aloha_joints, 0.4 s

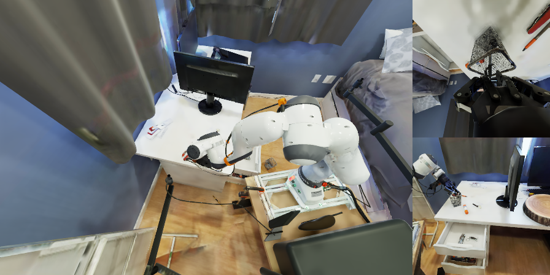R joints 92 38 -26 -112 -35 133 131, 337 480 120, 56 -35 -75, 53 85 0, 31. Camera -216 602 1046, 54 -10 -84, -18 -98 0
[1.608, 0.663, -0.451, -1.957, -0.605, 2.316, 2.280, 0.35]

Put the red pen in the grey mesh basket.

[1.625, 0.552, -0.436, -1.949, -0.564, 2.213, 2.216, 0.34]
